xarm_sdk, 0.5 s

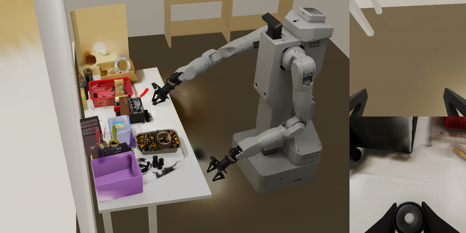R 821 -183 20, 74 2 -67, 1 -100 -1, 30. L 591 273 -312, 78 4 -62, -3 -99 -11, 89. Base. Camera 1498 2095 1708, -27 -75 -61, -94 34 0
right.set_servo_cartesian([820.9, -183.2, 20.4, -179.1, -47.9, 0.2])
right.set_gripper_position(284)
left.set_servo_cartesian([590.9, 272.9, -311.9, -169.9, -50.8, -9.8])
left.set_gripper_position(841)
base.move(0.0, 0.0, 0.0)

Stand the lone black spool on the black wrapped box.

right.set_servo_cartesian([823.6, -178.4, 69.5, -179.7, -47.3, 0.5])
right.set_gripper_position(195)
left.set_servo_cartesian([590.7, 272.9, -312.1, -169.9, -50.8, -9.7])
base.move(-0.1, -0.1, 0.0)
